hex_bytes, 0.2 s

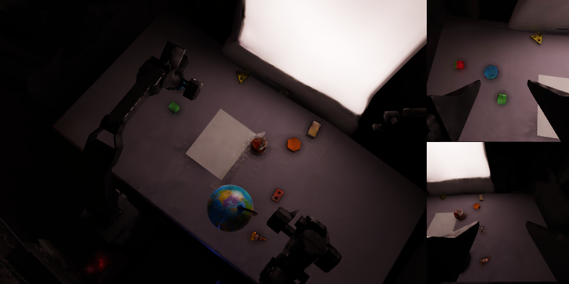R 256 1013 81, 50 64 58, 77 -1 -64, 86. L -110 1163 564, 21 90 39, 87 1 -50, 86. Camera 1297, 0 96 29, 100 0 0

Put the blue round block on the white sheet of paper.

8008008008008008000007BC6F5A4582471C782000
